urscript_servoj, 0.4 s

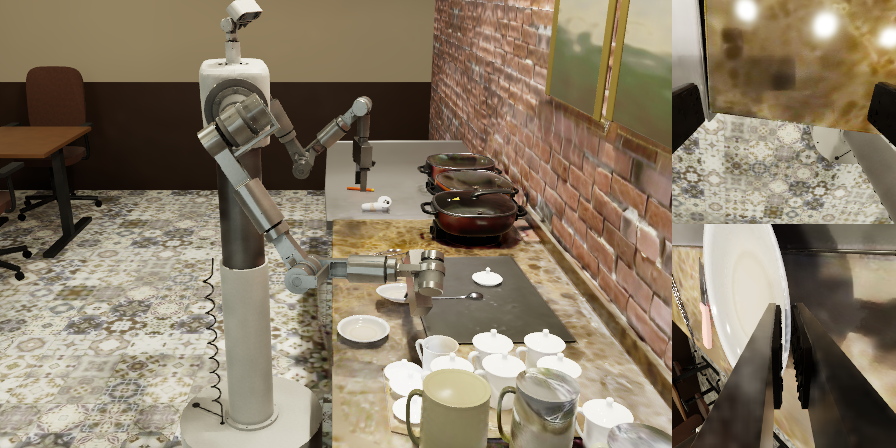R joints 123 -70 -76 -56 52 107 -11, 466 -341 64, 2 71 -71, -3 -71 -71, 5. L joints -118 -89 106 -107 -12 135 -22, 472 415 187, -3 0 -100, 0 -100 0, 94. Torso joints 371. Base. Head -25 49. Camera -16 -2005 922, 15 93 -34, 99 -16 0
servoj([2.1488, -1.2289, -1.3317, -0.9854, 0.9110, 1.8597, -0.1959]) # right
rq_move(243) # right
servoj([-2.0597, -1.5482, 1.8459, -1.8649, -0.2147, 2.3519, -0.3805]) # left
rq_move(0) # left
set_torso([0.371])
set_base([0.000, 0.000, 0.0000])
set_head([-0.4365, 0.8480])

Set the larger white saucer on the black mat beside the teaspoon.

servoj([2.0987, -1.4139, -1.2955, -1.1396, 0.7886, 1.6110, 0.1298]) # right
rq_move(255) # right
set_base([0.000, 0.000, -0.0002])
set_head([-0.4345, 0.8481])
